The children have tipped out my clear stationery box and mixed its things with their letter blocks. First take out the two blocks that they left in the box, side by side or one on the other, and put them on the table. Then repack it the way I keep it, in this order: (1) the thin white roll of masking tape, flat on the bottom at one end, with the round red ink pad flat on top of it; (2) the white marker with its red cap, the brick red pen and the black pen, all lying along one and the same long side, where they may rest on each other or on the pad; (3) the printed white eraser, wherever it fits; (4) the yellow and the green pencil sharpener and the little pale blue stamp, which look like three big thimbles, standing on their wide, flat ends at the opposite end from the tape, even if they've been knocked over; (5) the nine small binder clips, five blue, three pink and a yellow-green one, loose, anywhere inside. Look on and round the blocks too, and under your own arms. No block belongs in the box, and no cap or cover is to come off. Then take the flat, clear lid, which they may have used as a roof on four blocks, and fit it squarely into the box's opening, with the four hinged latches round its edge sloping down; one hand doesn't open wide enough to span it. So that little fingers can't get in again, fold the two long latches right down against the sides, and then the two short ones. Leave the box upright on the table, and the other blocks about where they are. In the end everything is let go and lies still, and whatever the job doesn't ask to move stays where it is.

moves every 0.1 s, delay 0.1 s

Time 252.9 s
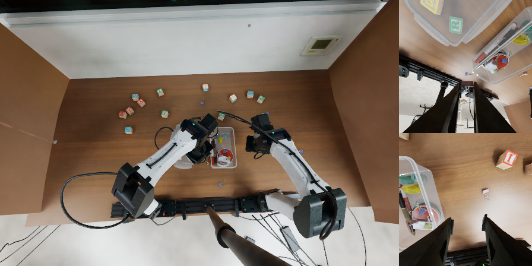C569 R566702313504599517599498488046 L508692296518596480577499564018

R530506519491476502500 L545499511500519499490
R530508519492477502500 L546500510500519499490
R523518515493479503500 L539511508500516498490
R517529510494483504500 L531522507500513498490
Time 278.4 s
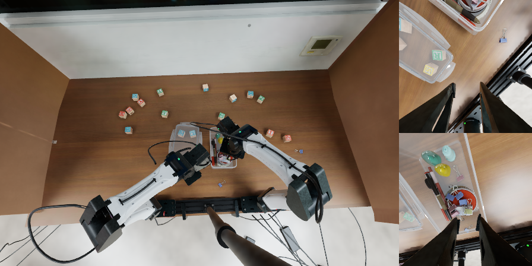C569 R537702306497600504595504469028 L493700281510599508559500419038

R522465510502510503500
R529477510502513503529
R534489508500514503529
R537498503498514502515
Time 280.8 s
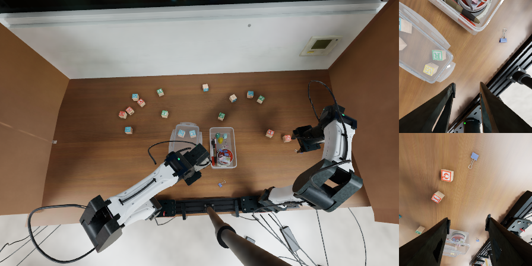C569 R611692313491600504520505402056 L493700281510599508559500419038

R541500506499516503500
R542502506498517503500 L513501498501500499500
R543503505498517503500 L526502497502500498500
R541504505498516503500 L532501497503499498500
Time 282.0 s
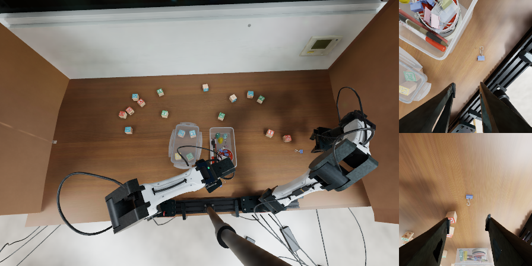C569 R635709316491599505488504401056 L516708273509599506557499418038

R497535493496502505500 L523508497502497499500
R499531495498502504500 L521508500503497498500
R499531495498501504500 L519509500503498498500
R497529493497501505500 L517508500503499498500
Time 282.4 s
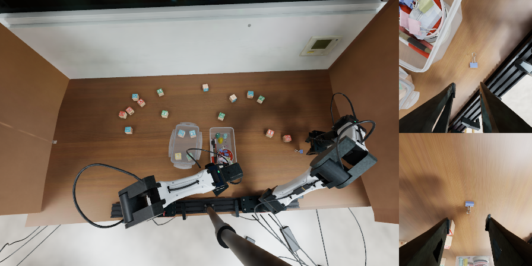C569 R635717316490599504487503401056 L521713272508599506559500419038

R498526494497501504500 L515506501503499498500
R498523494498501504500 L514504500503499498500
R499521494498501504500 L513503500503499498500
R498521494497501504500 L513503500503500498500
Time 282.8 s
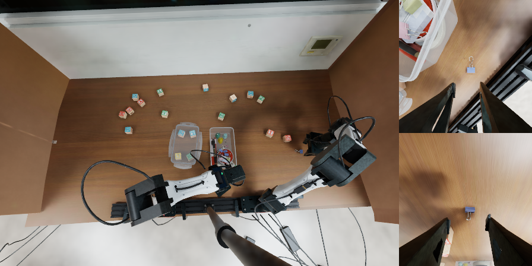C569 R635721316490599504487503401056 L523715271509599506559500420038

R498521494497501504500 L512503501
R498521493497501504500 L512504501
R498518493498501504500 L510501501
R498515494498501503500 L509499501
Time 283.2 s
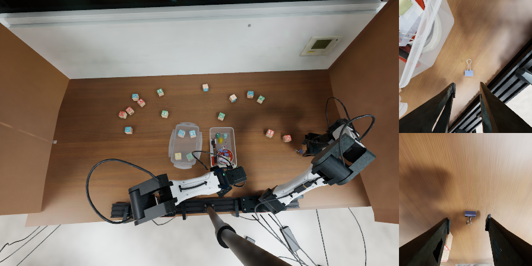C569 R635724316489599504487502401056 L525718271509599506559500419038

R498513494498501503500 L509497502
R499512494498501503500 L509497502
R498511494498501503500 L509497502
R498511494498501503500 L509497502
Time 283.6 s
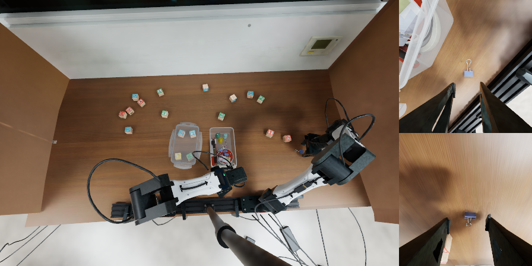C569 R635725316489599503487502401056 L525718271509599507559500419038

R499509495498501503500 L507497502
R500506497 L504498502
R500502499 L502499501
hold
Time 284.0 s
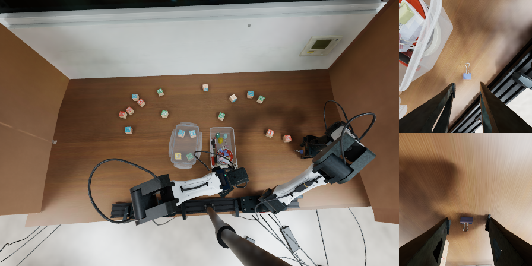C569 R635727314486599502486500401056 L527717271510599509559501420038

hold
hold
hold
R501499500500500500460
R501499500500500500460
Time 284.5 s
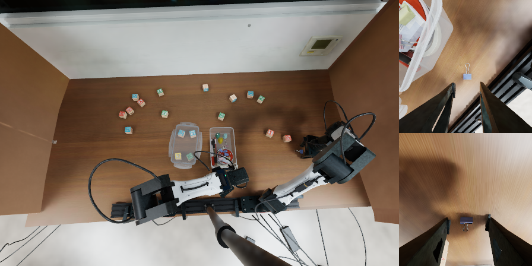C569 R634727314486599502486500401037 L527717271510599509559501420038

R503484502501500499473
R505470504501500499491
R509465507503500497492
R513455511505500494493
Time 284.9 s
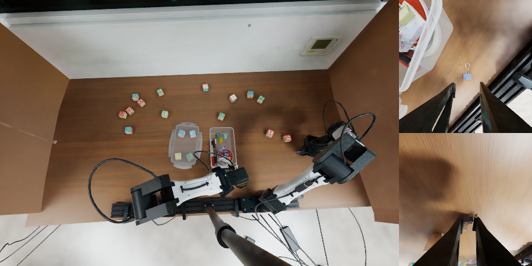C569 R634724314483598499486497401018 L527717271510599509559501420038

R510447509505500494493
R509441508505500494490
R510453509506500493490
R496464507505495494490
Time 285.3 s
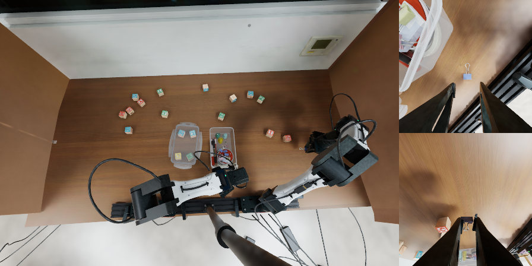C569 R634713314483599500486497401018 L527717271510599509559501420038

R479470502503491496490
R470471500502488496490
R461478501502484496490
R458487501501482496490
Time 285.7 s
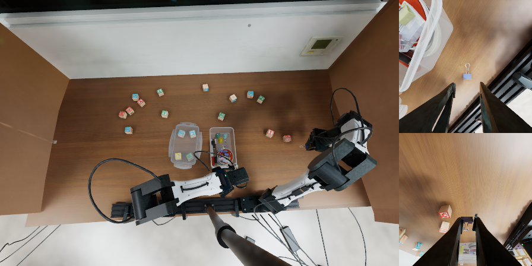C569 R628705314485599501493500400018 L527717271510599509559501420038

R458493499500482496490
R458494498501482496490
R460493499502482495490
R461493499502482495490
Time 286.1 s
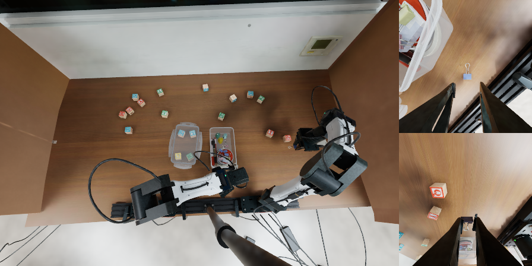C569 R611704314485599497513499401017 L527717271510599509559501420038

R461493500502482495490
R460495499502483495490
R461495499502483496490
R460495499502484496490
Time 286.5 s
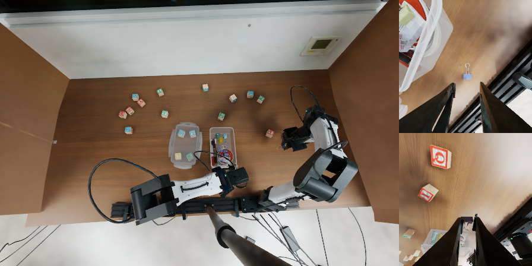C569 R597703314486599495532500405017 L527717271510599509559501420038

R460496499502484496490
R460496499502484496490
R461496499502485496490
R461496499502485497490
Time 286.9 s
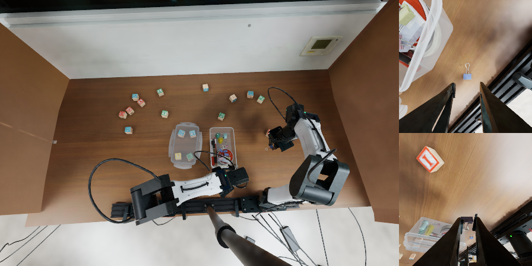C569 R585703314488599493548500412017 L527717271510599509559501420038

R461496498502486497490
R461495500503486497490
R460493502504487498490
R460492505505486498490
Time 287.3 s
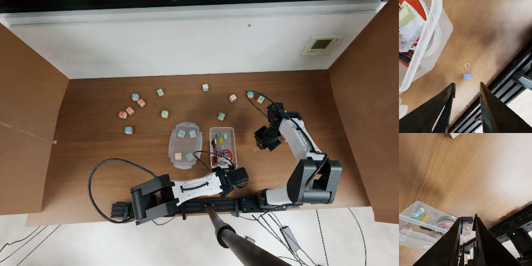C569 R570703314490599491563499423017 L527717271510599509559501420038

R473492505505491498490
R472492506505491499490
R467492507504490499490
R458492507504487500490
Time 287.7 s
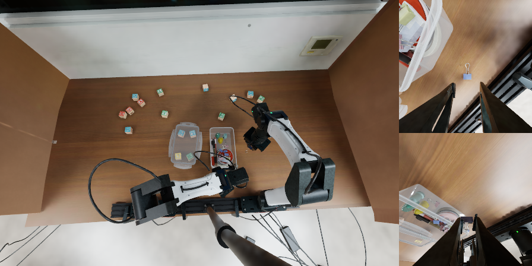C569 R558703313491599490575499433017 L527717271510599509559501420038

R471493507503491500490
R471495505502491500490
R465495505502489500490
R456495503502486500490
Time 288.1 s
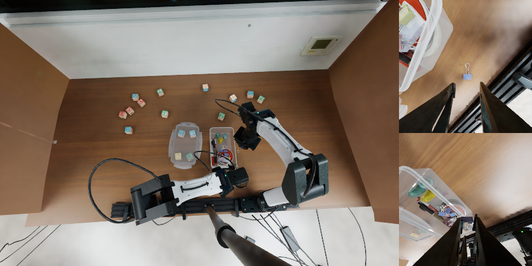C569 R549702313493599489582500442017 L527717271510599509559501420038

R455497502502485501490
R455497503501485501490
R456498502501486501490
R468498503501490502490
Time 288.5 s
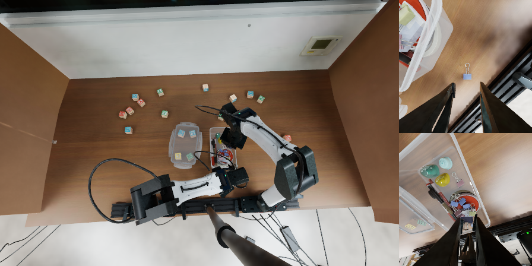C569 R535703313495599488590500457017 L527717271510599509559501420038

R481506502501494502490 L500509499
R490512502501497501490 L500515499
R491516501501497501490 L496521497
R494518495500497499490 L489523496498500504500
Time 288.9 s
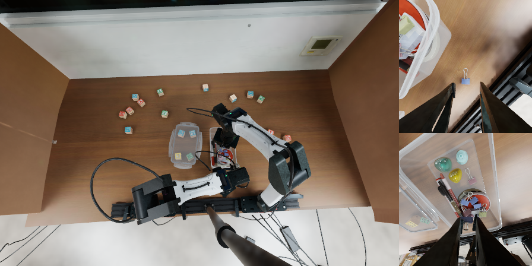C569 R529705314494599488593501462017 L530718272514598510559500420038

R496517493499497499490 L485523495498500505500
R496515493499497499490 L485520495498500505500
R497513495499497499490 L486518495498500504500
R497512494499497499490 L487517495498500504500
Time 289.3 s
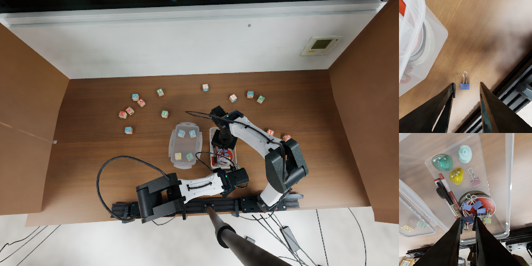C569 R528710314494599488593501464017 L530723272514599510559500419038

R497512494 L486518495498500504500
R497512494 L486518495498500505500
R498509495 L485516495498500505500
R498506495 L486513495499500504500
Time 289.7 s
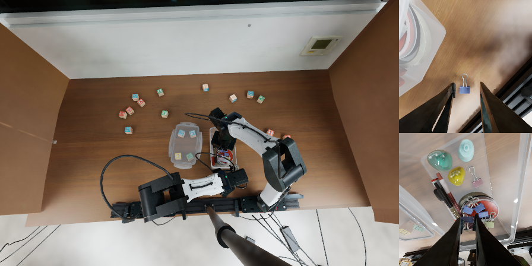C569 R528713314494599487593501464017 L530725272514599510559500419038

R498504496 L486510496499500504500
R498504496 L486509495499500504500
R498504496 L487509495498500504500
R498504496 L487509495498500504500
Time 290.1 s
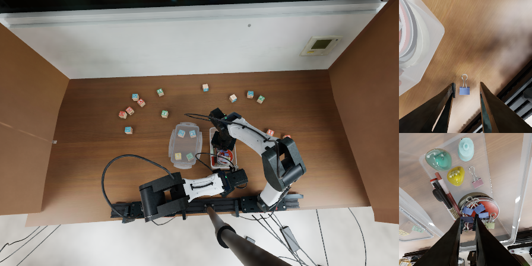C569 R528713313495599487593501464017 L529726272513599510559500419038

R499503496 L490506497499500503500
R499502498 L493504498
L496502499
L498501500
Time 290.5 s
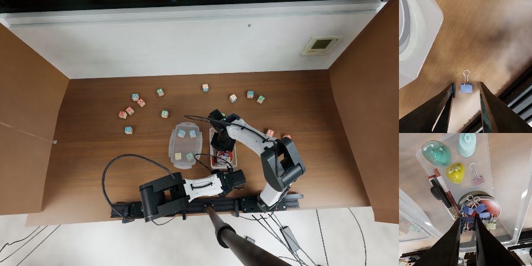C569 R527714312495599487594500465017 L527728271511599509559501419038

hold
hold
R500500500500500500514 L499500500500500500472
R500500500500500500510 L499500500500500500472
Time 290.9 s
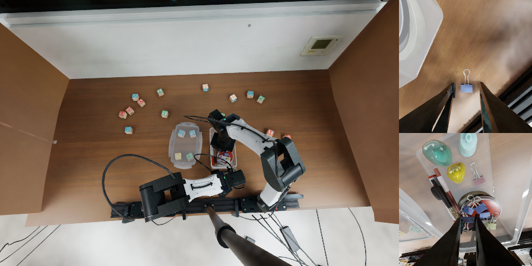C569 R527714312495599487594500466020 L527728271511599508559500419025

R501500500500500500507 L499500500500500500486
L499500501500500500493
L499500501500500500493
L499500500500500500493
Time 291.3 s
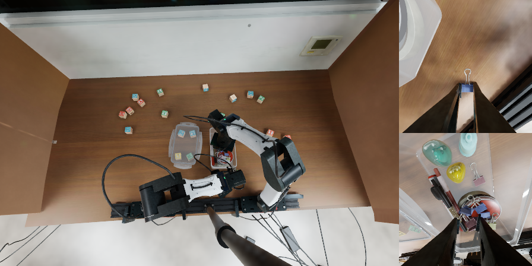C569 R527714312495599487594500466028 L527728271511599508559500419018

R501496500
R501492500
R501486500503500502500
R500480502505500503500
R498465504505500503500
R497453506506500504500
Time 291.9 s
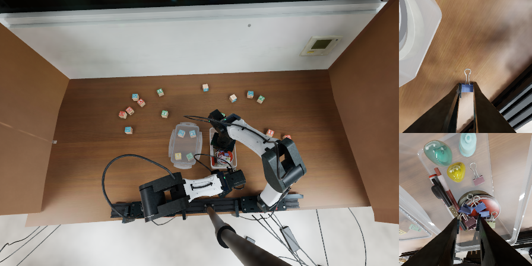C569 R528712311495599486594500466028 L527728271511599508559500419018

R493453512507500505500
R501453517510499505500
R514455515510499503500
R524455514511498501500
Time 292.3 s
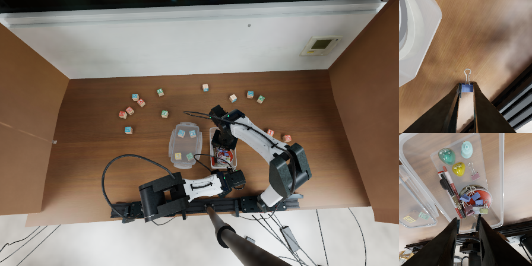C569 R529701311494599488595501468028 L527728271511599508559500419018

R534465517513497500540 L502488501
R540477516513495500540 L505477501501500499490
R546488511512494498540 L510465503501500497490
R537495505508494497529 L520464507502500493490
